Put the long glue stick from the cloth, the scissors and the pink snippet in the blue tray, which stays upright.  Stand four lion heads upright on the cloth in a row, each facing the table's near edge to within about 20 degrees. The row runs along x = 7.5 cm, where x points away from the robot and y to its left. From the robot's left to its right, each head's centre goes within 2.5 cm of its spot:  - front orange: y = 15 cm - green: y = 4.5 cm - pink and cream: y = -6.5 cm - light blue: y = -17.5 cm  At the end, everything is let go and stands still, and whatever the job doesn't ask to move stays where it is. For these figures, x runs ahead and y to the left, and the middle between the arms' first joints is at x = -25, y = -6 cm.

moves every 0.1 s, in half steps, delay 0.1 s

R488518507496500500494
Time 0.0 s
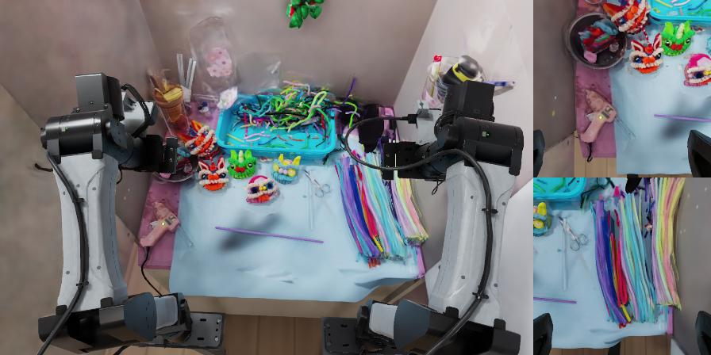C557 R565638344501588547600502496098 L435636351502587549600500495098

R477534512492500501494
R463556519486500501487
R458566525484502501490
R458570529484504499495
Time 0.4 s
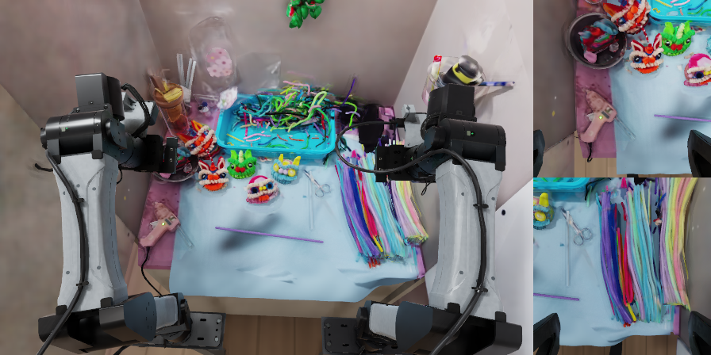C557 R560644345499590543600502499086 L435636351502587549600500495098

R460570531486506499488
R460568531486508499488
R460568531486508499494
R472550524490508499500
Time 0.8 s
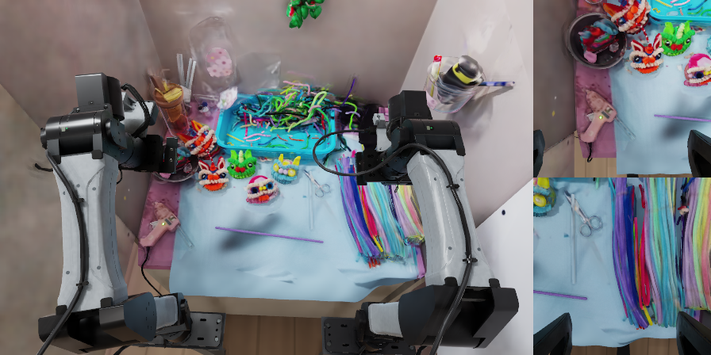C557 R552656349498594533600502500072 L435636351502587549600500495098

R472552522490508499489
R468556523488508499489
R458568525484506499494
R469556520486506499500
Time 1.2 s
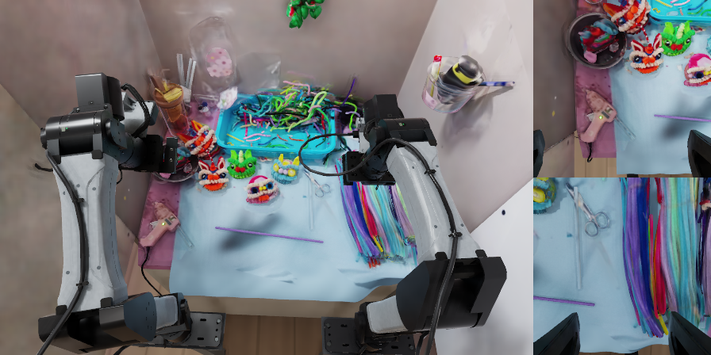C557 R546665353499596527600502499061 L435636351502587549600500495098

R469556518488506499488
R467556521488506497488
R458570523484504497494
R467558517486504497500
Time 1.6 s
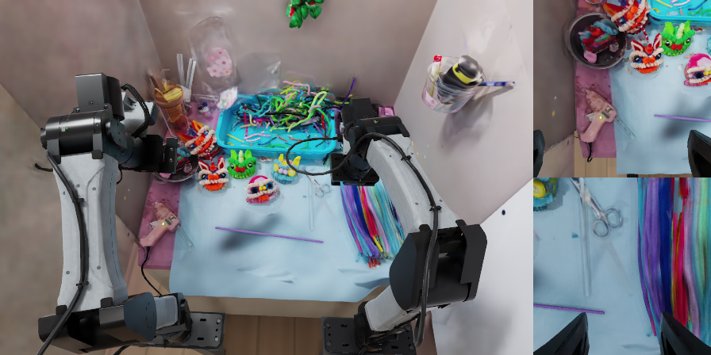C557 R540674356499598520600501498050 L435636351502587549600500495098

R469556516486504499489
R467556517486504499489
R457568521484504499494
R463552517486502499500
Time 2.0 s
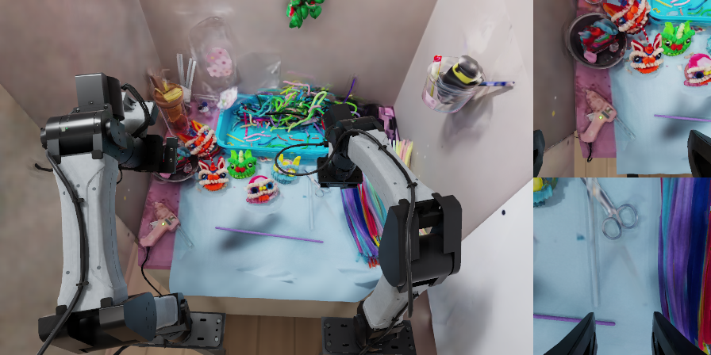C557 R535684359500599512600501498039 L435636351502587549600500495098

R467546519490504499492
R473540518492504501492
R473544518492504501500
R475546512490502501500
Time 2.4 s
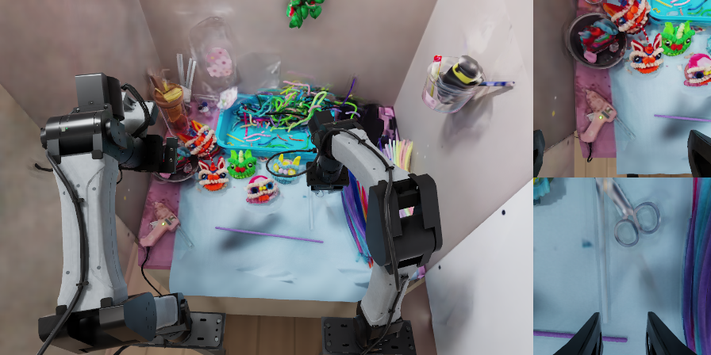C557 R530694362501600506600499498032 L435636351502587549600500495098

R479534510492502503500
R483524507494502502500
R488520505
R490518503
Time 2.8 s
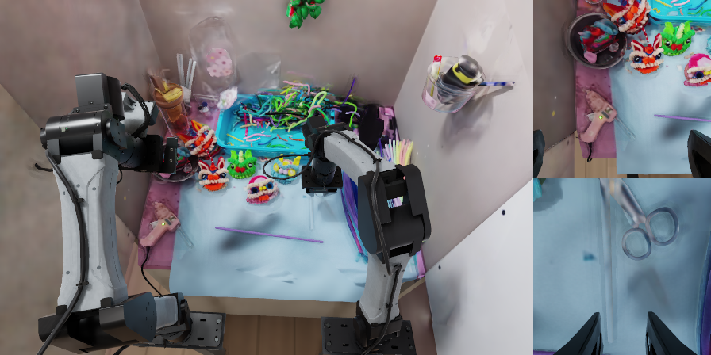C557 R529700363501600503600499497032 L435636351502587549600500495098

R490520501494500502500
R492522495492500501500
R493526490490500501500
R493524490492500501500
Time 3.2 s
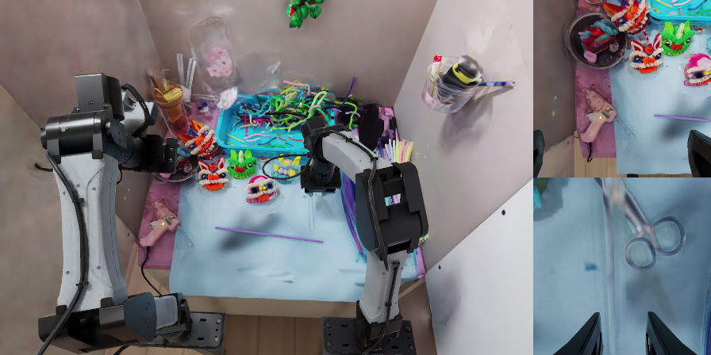C557 R528702365501600503600499497032 L435636351502587549600500495098

R493520490492500501500
R495516488492500501500
R495514484490500501500
R495512482490500501500
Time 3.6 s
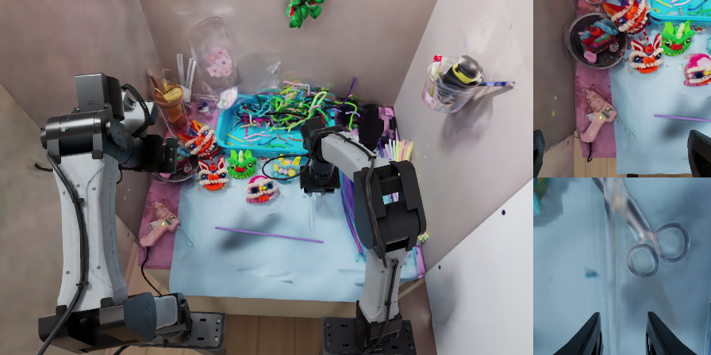C557 R528704365500600504600500497032 L435636351502587549600500495098

R495512482490500501500
R497512484490500499500
R497510484492500499500
R499506486494500498500
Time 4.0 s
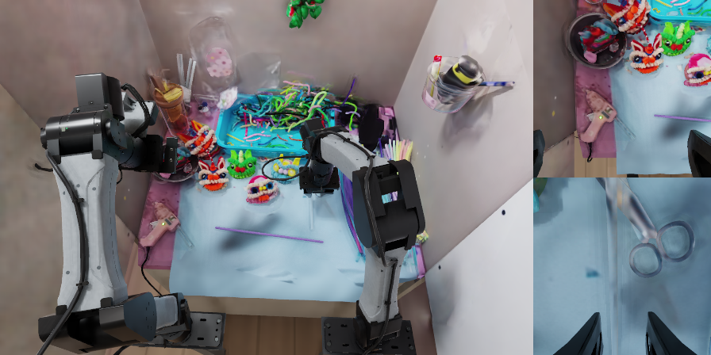C557 R527705365500600502600500497032 L435636351502587549600500495098

R499500492
R502498494
R502498496
hold
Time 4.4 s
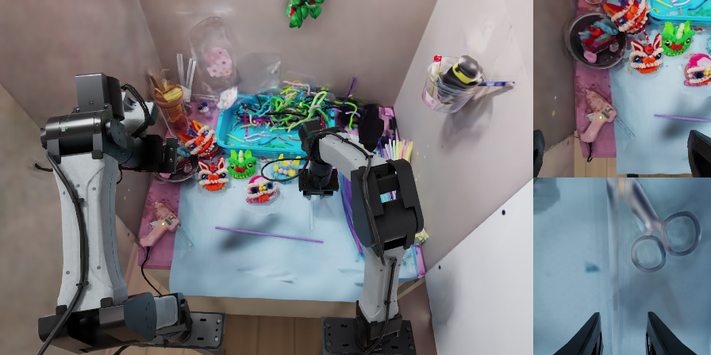C557 R527705363501600500600499497032 L435636351502587549600500495098

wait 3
R496504500500502500500
R494508500
R492510501
R492516501500504500500
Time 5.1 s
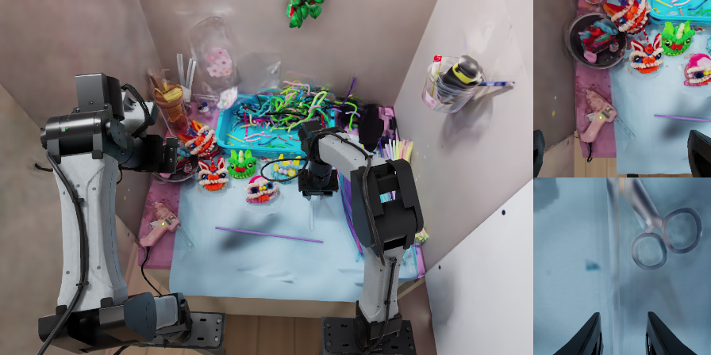C557 R527705363501600499600499497032 L435636351502587549600500495098

R490520503
R492522505
R492522507
R494522506
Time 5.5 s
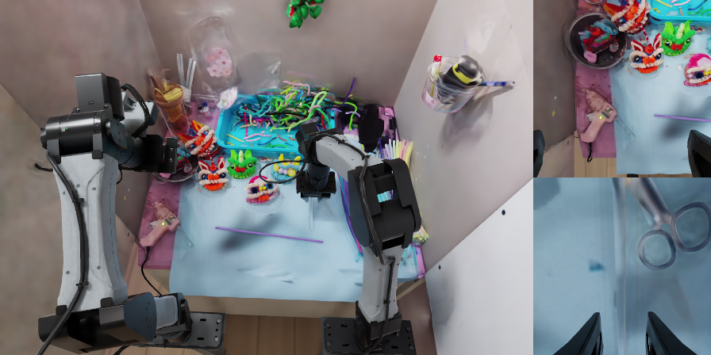C557 R526707362501600498600499496032 L435636351502587549600500495098

R496520506
R496522506
R496524506
R498522506
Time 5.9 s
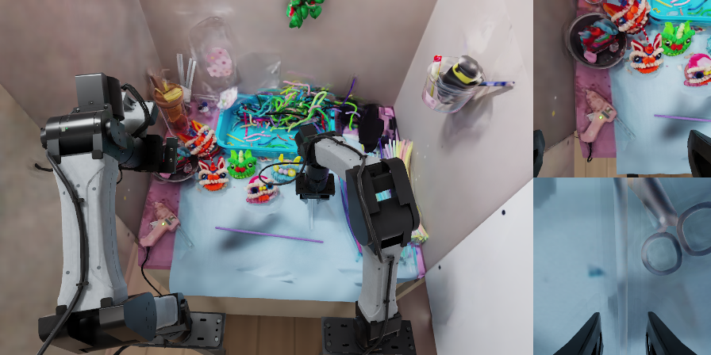C557 R525709362501600498600499495032 L435636351502587549600500495098

R498522506
R497522508
R497520508
R498522506
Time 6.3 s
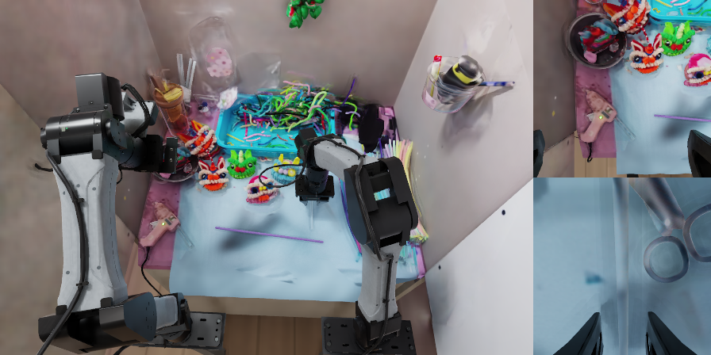C557 R525712362501600498600499495032 L435636351502587549600500495098

R498524506
R498522506
R499524508
R500500500
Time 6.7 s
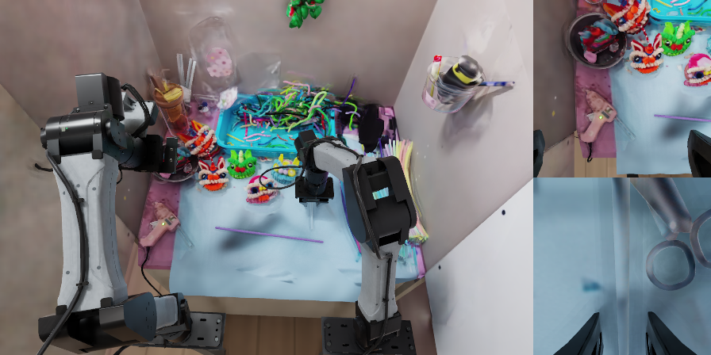C557 R525713362501600498600499495032 L435636351502587549600500495098

R500500500
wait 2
R500502502502500500468
R500502502502500500468
R500502502502500500488
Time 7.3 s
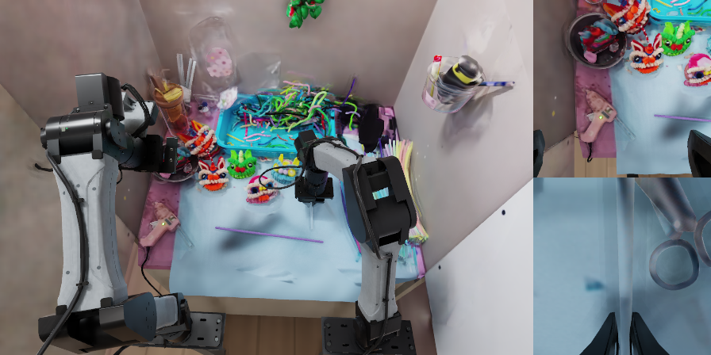C557 R525713362500600498600500495008 L435636351502587549600500495098

R500500504502500500495
R500500504502500500495
R500500504502500500495
R500500504
R500500504
R500500504
hold
R502484502500516500495
R502466502500532500495
R500448504502546500495
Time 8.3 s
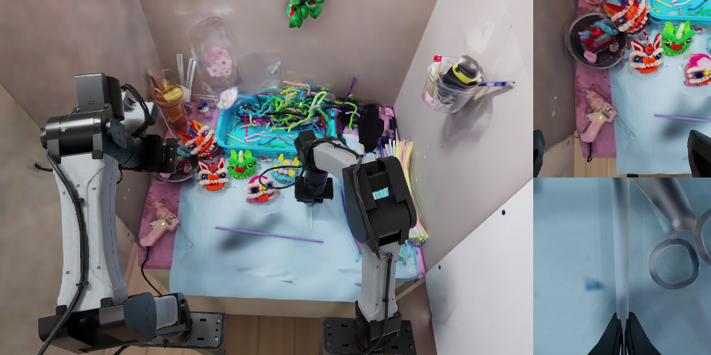C557 R525713362500600498600500492005 L435636351502587549600500495098

R500430504502554500495
R499418508504556500495
R499410510504558500495
R499416512504560500495
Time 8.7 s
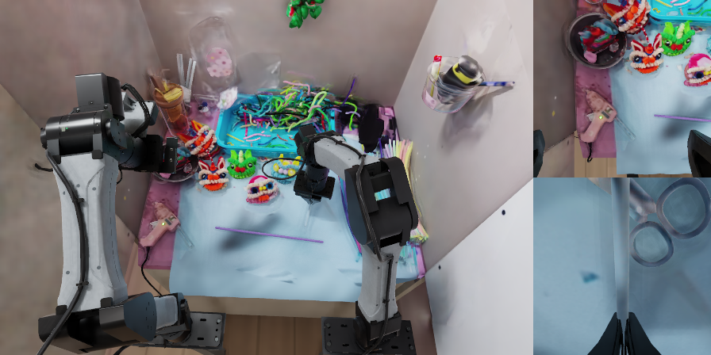C557 R525708363500600497595499468006 L435636351502587549600500495098

R497422512502560500495
R494426525506558504495
R489428537511556507495
R482438556517552509495
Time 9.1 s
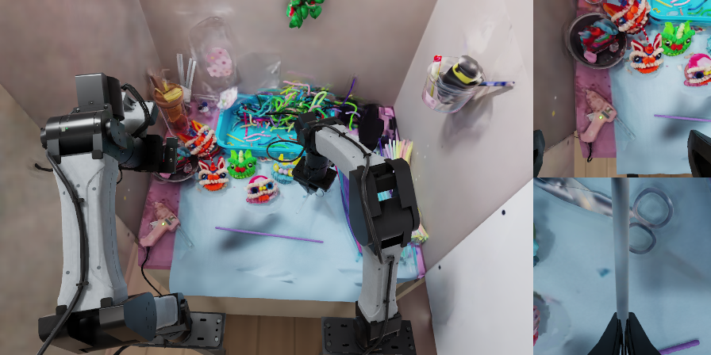C557 R523699366500600500583501444006 L435636351502587549600500495098

R477450570517552511495
R482468556513540509495
R481484562511540509495
R479492566513542511495
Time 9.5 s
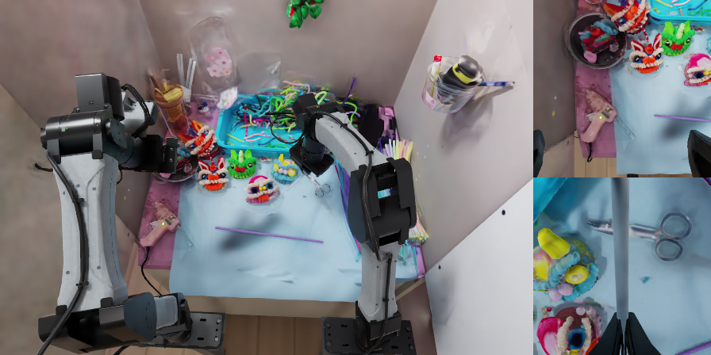C557 R520691376496599511568511427006 L435636351502587549600500495098

R480490560513532509495
R477490568515534511495
R474488578519538511495
R477490568517532509495
